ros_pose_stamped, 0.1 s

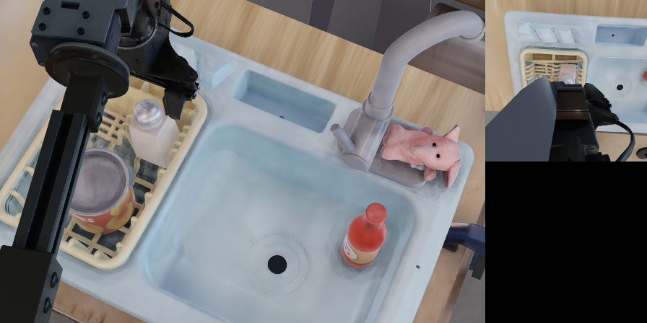R 344 108 132, 1 1 -100, 8 -100 -1, 50. Camera 97 -110 708, 36 18 -92, 45 -89 0
pose: {position: {x: 0.3441, y: 0.1080, z: 0.1321}, orientation: {x: -0.999, y: -0.038, z: -0.003, w: 0.004}}
gripper: {position: 0.0502}

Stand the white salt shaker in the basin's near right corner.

pose: {position: {x: 0.3427, y: 0.1106, z: 0.1220}, orientation: {x: -0.999, y: -0.037, z: 0.005, w: 0.002}}
gripper: {position: 0.0506}
